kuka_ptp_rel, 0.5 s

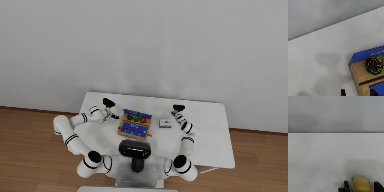R joints 61 93 -26 36 28 -2 -53, 536 -322 22, 59 -5 -81, -7 -100 1, 52. L joints -55 -56 150 97 102 42 -208, 416 219 181, 36 -20 -91, -47 -88 0, 52. Camera -112 -28 1396, 51 1 -86, 4 -100 1

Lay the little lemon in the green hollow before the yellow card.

R: GRIP(51.9)
L: PTP_REL {A1 2.92, A2 3.46, A3 -1.05, A4 -1.57, A5 -6.21, A6 -1.51, A7 8.52}
